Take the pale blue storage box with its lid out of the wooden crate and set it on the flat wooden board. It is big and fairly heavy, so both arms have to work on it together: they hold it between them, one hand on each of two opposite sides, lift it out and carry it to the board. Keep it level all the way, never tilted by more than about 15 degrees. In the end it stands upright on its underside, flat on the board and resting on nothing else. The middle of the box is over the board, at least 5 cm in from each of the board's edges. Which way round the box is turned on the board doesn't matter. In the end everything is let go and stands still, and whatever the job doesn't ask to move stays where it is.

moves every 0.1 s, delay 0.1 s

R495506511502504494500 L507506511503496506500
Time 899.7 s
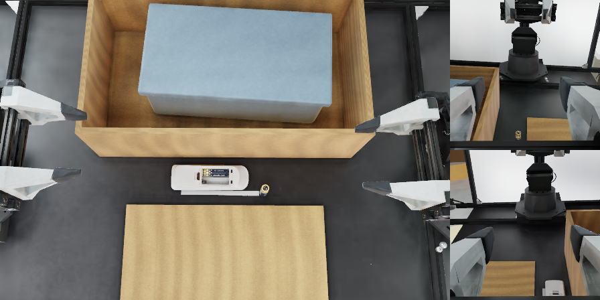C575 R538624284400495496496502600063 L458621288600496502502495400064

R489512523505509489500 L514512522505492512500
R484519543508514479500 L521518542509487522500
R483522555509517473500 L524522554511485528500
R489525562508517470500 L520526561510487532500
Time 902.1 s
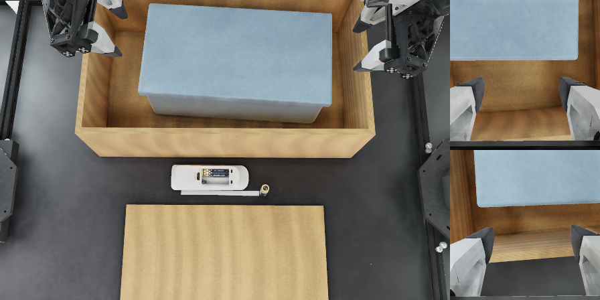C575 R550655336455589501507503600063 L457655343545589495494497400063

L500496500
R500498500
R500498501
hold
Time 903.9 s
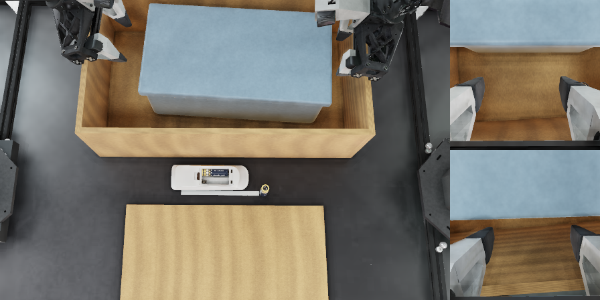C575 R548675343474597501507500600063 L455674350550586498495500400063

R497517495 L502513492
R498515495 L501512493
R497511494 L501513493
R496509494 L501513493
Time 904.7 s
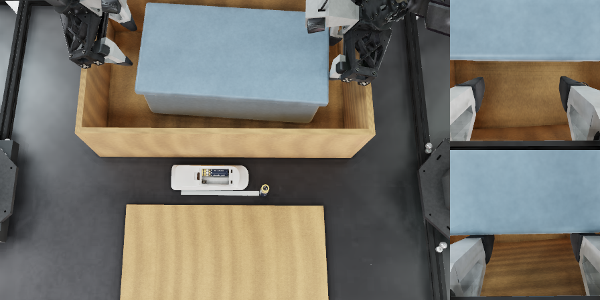C575 R544679343471596501506501600063 L457677350551586498495500400063

R493505495499500509500 L504512493
R493505496500500510500 L505510493
R494503495500501506500 L506509492
R494502494 L507507493
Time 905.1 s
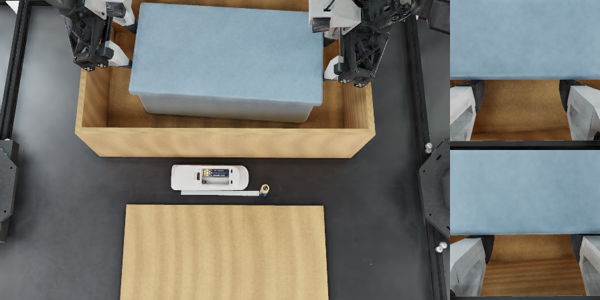C575 R542680343462592501506501600063 L458678349550587497495500400063

R493501493500500502500 L509505491498501500500
R491500492499500503500 L511503490498501498500
R489498491499500505500 L514500489498501496500
R487496490499501506500 L515499489498500494500
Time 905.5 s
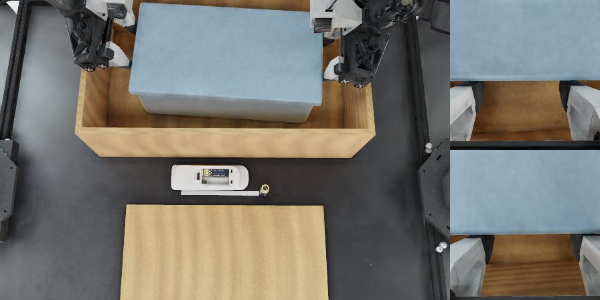C575 R542680343461592501506501600063 L458679349550587497494500400063

R486489489500500511500 L515493487497500490500
R486483488500500514500 L516486485496500487500
R486473488500500518500 L515475484496499486500
R487465488501500520500 L514467484497499486500
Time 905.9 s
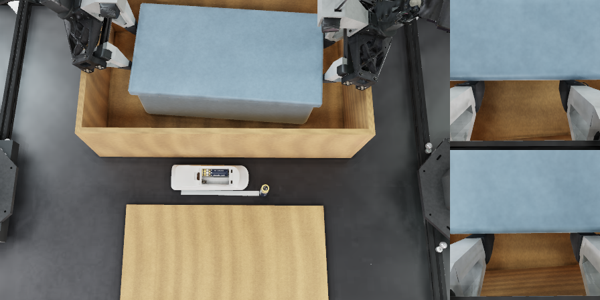C575 R541678341451587501506503600063 L458678348557582496494499400064

R488462490502500522500 L513461487498499485500
R490464491502501523500 L511462489497500485500
R492470493501500520500 L509469490497500486500
R494476494500500516500 L508475492497500487500
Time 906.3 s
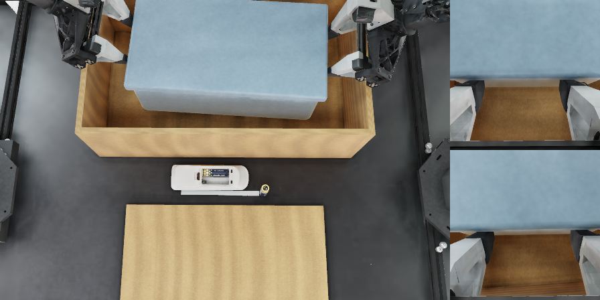C575 R540669341435575504506501600063 L459669347567575496494500400064

R494484493499500510500 L507484492497500490500
R494490492498500505500 L507490491497500494500
R495493493498500503500 L507492492498500496500
R495494493499500503500 L508492492498500497500
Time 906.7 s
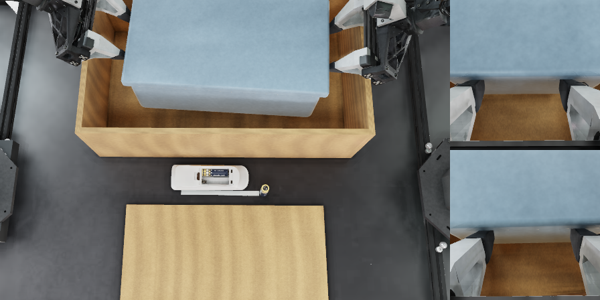C575 R540666341428570504506500600063 L459666347572570495494499400064

R494494493499500503500 L508492493498500497500
R495494494499500503500 L508493492499500497500
R495495495 L508494493499500497500
R495495495 L507494493499500497500
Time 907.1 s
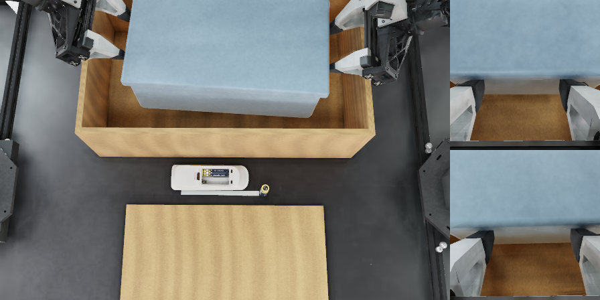C575 R540666341428569504507501600063 L459665347572569496495499400064

R495496495 L508494493498501497500
R495496495 L508494493498501498500
R495495495 L508494493498501498500
R495495495 L508494494
R495496495 L508494494
R495496495 L508494494
R495495495 L507495494
R495496495 L508494494
R495496495 L508494494
R494487495499498502500 L509486493499501498500
R492478495499497502500 L510476494499502498500
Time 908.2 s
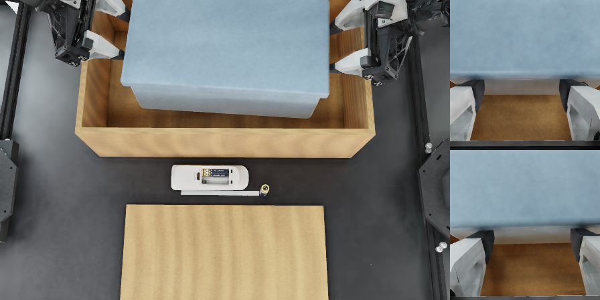C575 R540666341428569504507502600063 L459665347572569495495499400064

R491460497500497502500 L512460495499503498500
R489448498501497502500 L513446496501503497500
R490433497502497502500 L513432495501503496500
R489424495503497503500 L513423493501503496500
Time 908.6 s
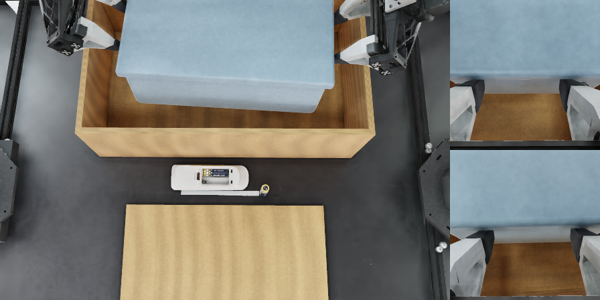C575 R540655341428570502507504600063 L459655347571570494495496400064

R488429476503497503500 L513428474502503496500
R488439458502497503500 L512437454502502496500
R488460440501496503500 L511458435501502497500
R488477432501495503500 L511476426500502497500
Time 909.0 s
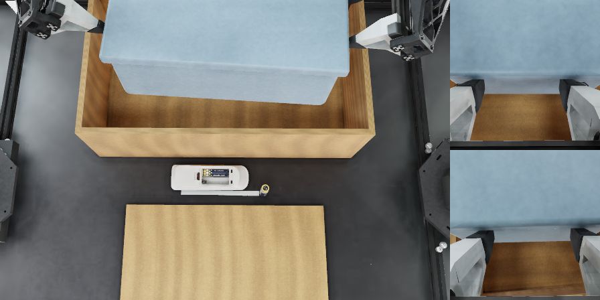C575 R540635334429570503507502600063 L459634340572570496496499400064

R488489432500496503500 L511490425499502497500
R489496435500496503500 L510496428498501497500
R489497441500496503500 L510498435498501497500
R489497447500497503500 L509499441499501497500
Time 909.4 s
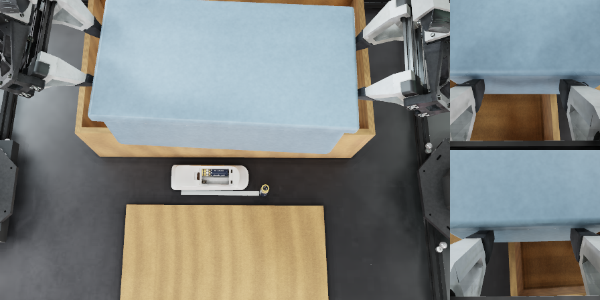C575 R540631310429570502505502600063 L458630314572570497498498400064

R489497454501497503500 L509498449500501497500
R489497458502498503500 L509498453500501497500
R489498463502498503500 L509499458
R489498466503498503500 L509498460501500497500
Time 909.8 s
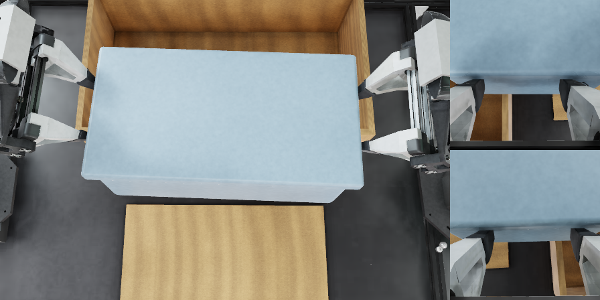C575 R539631295429570500504504600063 L458631299572570497498497400064

R489498469503499503500 L509499463502499498500
R489497470504499503500 L509499465502500497500
R490499472504499503500 L509500468503500497500
R489500473504499503500 L509501469503499497500
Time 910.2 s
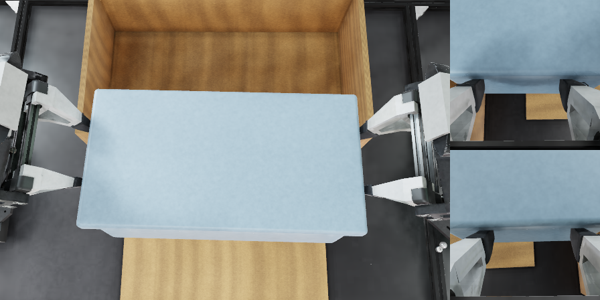C575 R539631282429570499503504600063 L458631285571570497500496400064

R489504473504499503500 L509504469503499497500
R489507473505500503500 L510507469504499497500
R490513474505500503500 L510513470504499498500
R490517474505500503500 L510518471504499498500
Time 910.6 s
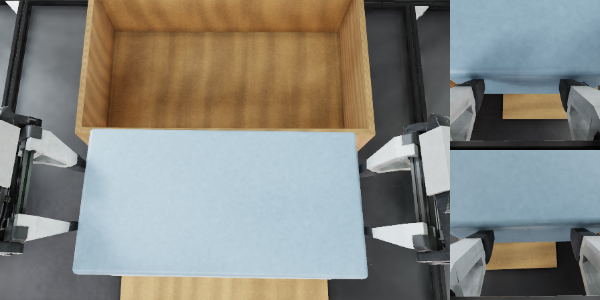C575 R539634270428570498502505600063 L457633272572570497501496400064

R489526477505500503500 L510528473505499498500
R488532477505500503500 L510534474505499497500
R488539481505500504500 L511541479505499497500
R488544485505500504500 L511546484505500497500
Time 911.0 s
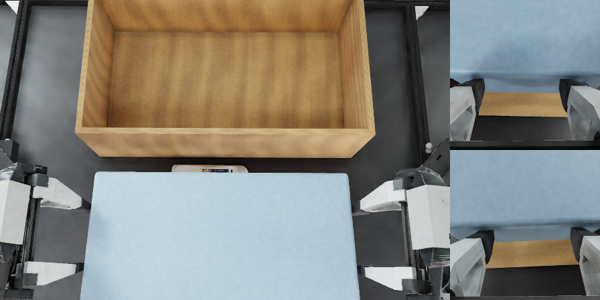C575 R539644260429571499503504600063 L457644261571570499503496400064

R488547493505500504500 L511550493505500497500
R489548499505499504500 L511550497505501496500
R489541503505499504500 L511544502504501496500
R489536505504499504500 L511538505504501497500
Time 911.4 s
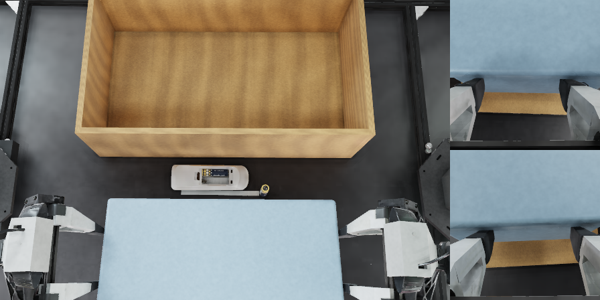C575 R539663255429571500504504600063 L456662256571570500504497400064

R489527506504498504500 L510529505504501497500
R490521507504498504500 L509524506504501497500
R491515507505498504500 L509517507504501497500
R491512507505498504500 L508514507505501498500
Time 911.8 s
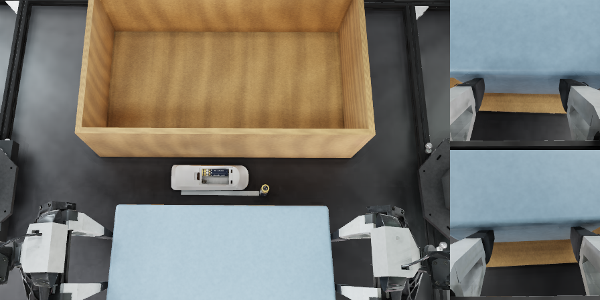C575 R539674255429570499504505600063 L456674256572570500504496400064

R492509507505498503500 L507511506505501498500
R492507506505498503500 L507510506505502498500
R493506506505498503500 L507509506505502498500
R494507507504499502500 L506509507504501498500
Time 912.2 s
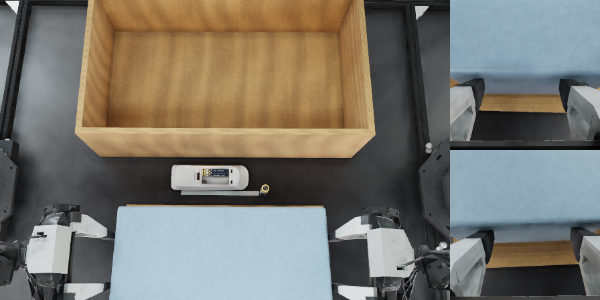C575 R538677255428569499502504600063 L457677256572569499503496400064

R494504507504500502500 L506507508504500499500
R494502508503501502500 L505505509504499499500
R495502509503501501500 L505505509503498500500
R495501509503501501500 L505504510503498500500
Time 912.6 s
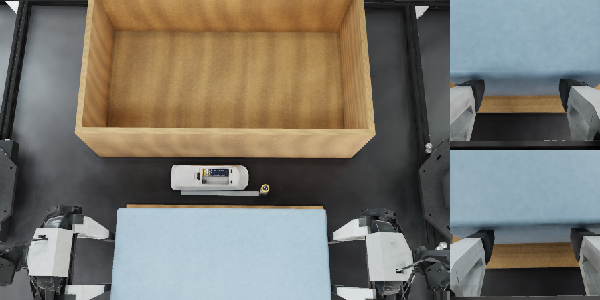C575 R538679254427569498500503600063 L457678255573568499501497400064

R495501509503501501500 L505503510503498499500
R495501509503501501500 L505504509503498500500
R495501508502502501500 L505503509503498500500
R495501507 L505503509503498500500
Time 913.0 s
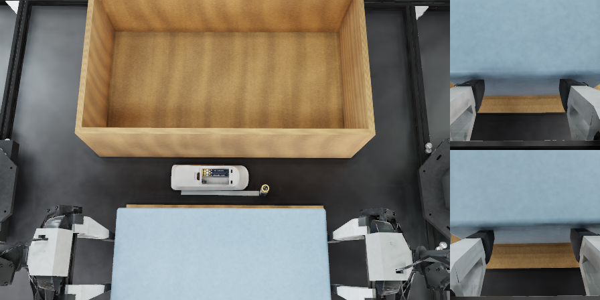C575 R538679254427569499500502600063 L457678255573569499501497400064

R496500507 L506503509503498499500
R496499507 L506503509503498499500
R496500508 L506502509503498499500
R496500507 L506502509503498499500
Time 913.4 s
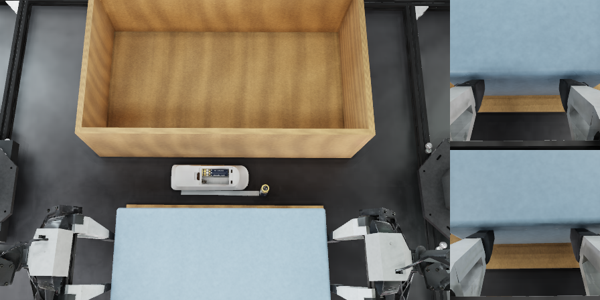C575 R538679254427569499500502600063 L457678255573569499500497400064

R496500507 L506502509503498499500
R496500508 L506502509503498499500
R496500508 L506502509503498499500
R496500508 L506502509503498499500
R501500504502501501500 L500503505503499499500
R507501500 L495503500
R515499499501500500500 L486502500503500501500
R523497499501499498500 L478500501503501502500
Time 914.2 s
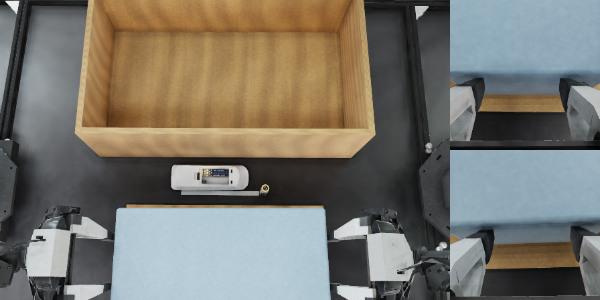C575 R539678255427568500501501600063 L456678255573568500502497400064

R526491501502499496500 L475493504503501504500
R526485502502499494500 L476487505503501506500
R522481502501499494500 L481483505503500507500
R516477500500499494500 L486479502502500506500
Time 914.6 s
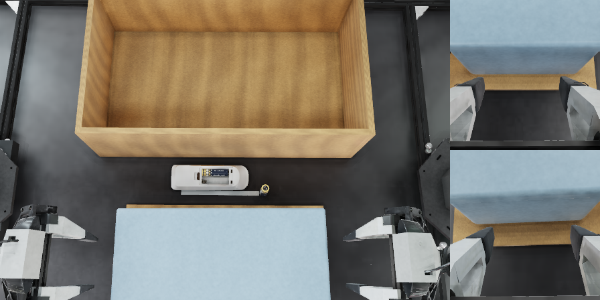C575 R547673255429571501501500600063 L448673255570571500501498400064

R509485498500499496500 L494486501502499504500
R504495498 L499495500
R501500497
R500501497 L503502500503501500500
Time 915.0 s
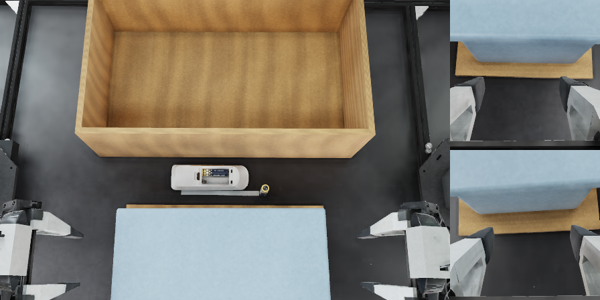C575 R550668255433574501503502600063 L445668256567575500503498400064

R499501497 L502502500503502499500
R500501497502498500500 L503502500503502499500
R500501497502498500500 L502502499503502499500
R499500498 L501503500
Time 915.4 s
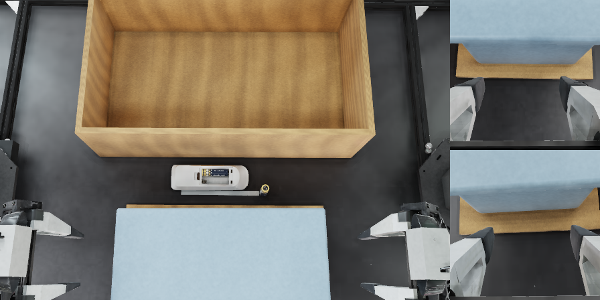C575 R550668255433574500502501600063 L445668256567574501502499400064

L500502500
hold
hold
hold
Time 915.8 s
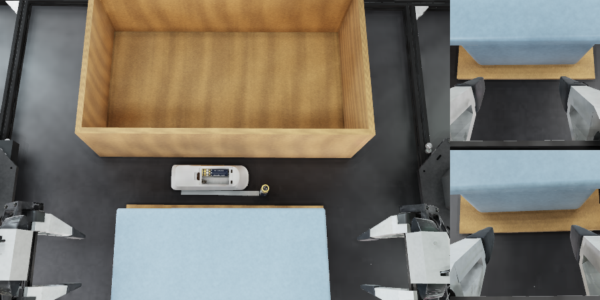C575 R550668255433574500501500600063 L445668255567574501501501400064

hold
hold
hold
hold
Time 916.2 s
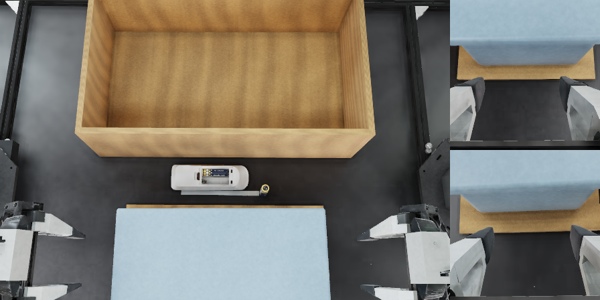C575 R550668254433574500501500600063 L445668255567574501501501400064

hold
hold
hold
hold
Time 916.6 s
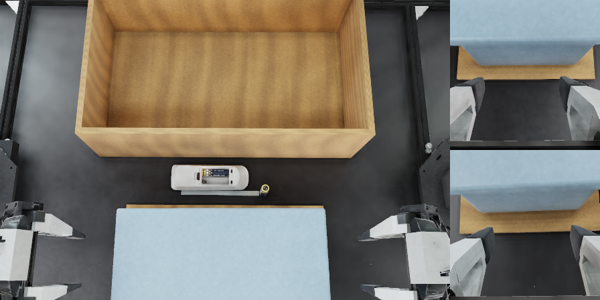C575 R550668254433574500501500600063 L445668255567574501501500400064

hold
hold
hold
hold
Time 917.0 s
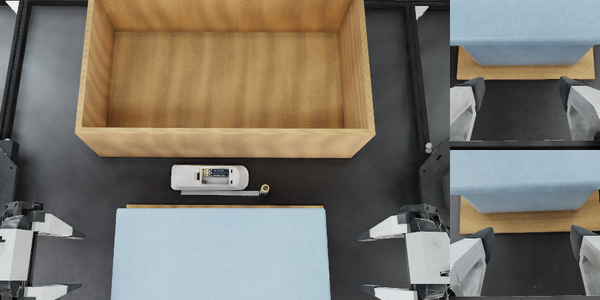C575 R550668254433574500501500600063 L445668255567574501501500400064

done
